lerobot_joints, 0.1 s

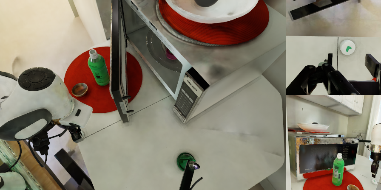R joints -17 3 13 -170 3 168 14, 296 -22 63, -8 3 -100, 36 93 -1, 54. Camera 310 -344 737, 34 30 -89, 64 -77 -1
{"j1.pos": -16.6, "j2.pos": 3.4, "j3.pos": 12.6, "j4.pos": -169.5, "j5.pos": 3.1, "j6.pos": 168.3, "j7.pos": 14.0, "grip.pos": 65}

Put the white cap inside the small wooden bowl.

{"j1.pos": -15.9, "j2.pos": 5.5, "j3.pos": 12.0, "j4.pos": -169.8, "j5.pos": 1.3, "j6.pos": 170.6, "j7.pos": 15.9, "grip.pos": 65}
